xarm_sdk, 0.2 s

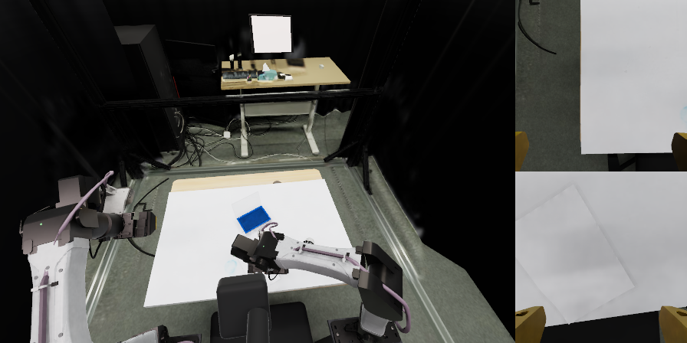R 205 -28 103, 25 -8 -96, -10 -99 6, 74. L 273 358 321, 47 -1 -88, 0 -100 1, 94. Camera -49 19 865, 67 -5 -74, -9 -100 -2
right.set_servo_cartesian([205.4, -27.7, 103.5, 176.6, -14.9, -5.1])
right.set_gripper_position(673)
left.set_servo_cartesian([273.3, 357.7, 320.9, 179.4, -28.3, 0.4])
left.set_gripper_position(850)

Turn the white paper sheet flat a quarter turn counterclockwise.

right.set_servo_cartesian([202.0, 17.9, 86.7, 179.1, -14.3, -9.1])
right.set_gripper_position(656)
